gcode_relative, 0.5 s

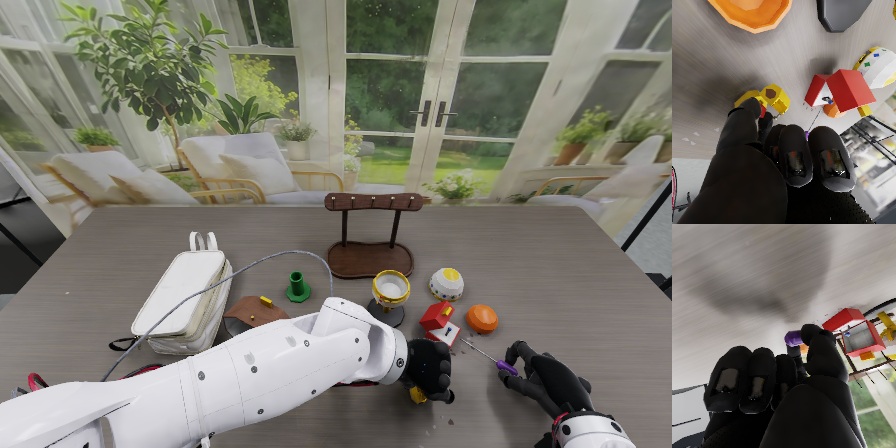R 395 -329 35, 50 56 -66, -74 67 0, 14, tips -12 -138 203, -2 -153 194, -10 -118 108, 4 -115 107, 15 -113 96. L 357 -162 31, -1 0 -100, 8 -100 0, 7, tips -4 148 193, 0 150 177, -8 128 111, 4 125 96, 20 119 86. Camera 167 -8 616, 73 1 -68, 2 -100 0

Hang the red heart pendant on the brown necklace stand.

T1 G91 G1 X0.0 Y0.0 Z0.0 A0.0 B0.0 C0.0 S0.0
T2 G91 G1 X0.3 Y-0.4 Z26.0 A0.0 B0.0 C0.0 S0.0
